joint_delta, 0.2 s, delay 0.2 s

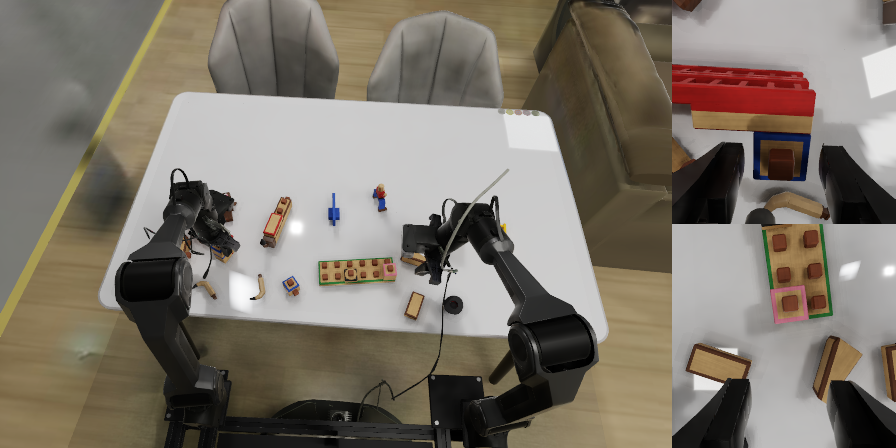R joints 15 94 -72 14 61 -75, 310 -152 126, 5 26 -97, 100 -3 4, 41. L joints 8 111 -76 0 64 28, 339 338 66, 0 0 -100, -42 -91 0, 41. Camera -101 13 960, 51 4 -86, 7 -100 0

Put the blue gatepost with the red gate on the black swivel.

R500500500500500500501 L497525519502462503501
